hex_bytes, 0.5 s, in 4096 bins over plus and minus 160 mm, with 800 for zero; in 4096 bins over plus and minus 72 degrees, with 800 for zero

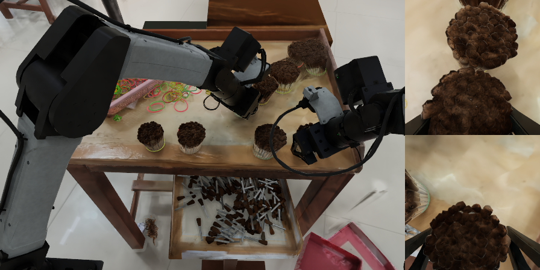R 225 516 370, -21 89 41, 89 1 45, 90. L 90 527 500, 39 82 41, 73 0 -69, 56. Camera 554, -3 79 61, 100 3 0

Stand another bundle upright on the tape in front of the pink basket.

BB080B63971680B9AA0697206303AC8168137E8A62
